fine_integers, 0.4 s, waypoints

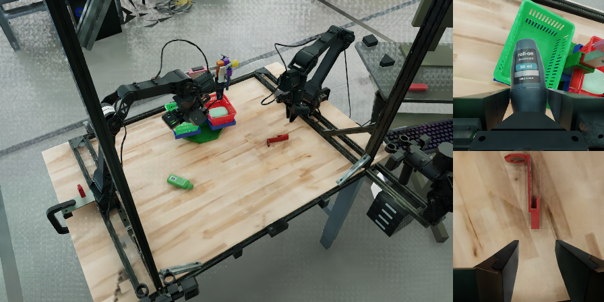R -56 -301 101, -17 24 -96, 91 -35 -24, 30. L 118 76 164, 45 -13 -88, 15 -96 22, 46. Camera -791 462 1036, 57 -36 -74, -53 -85 0
-5587,-30066,10123,-23630,-15913,82,3014,11756,7614,16402,28715,2890,6606,4582

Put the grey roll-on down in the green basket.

-5587,-30066,10122,-23630,-15926,64,3068,16596,6369,14038,29912,-2921,8511,2
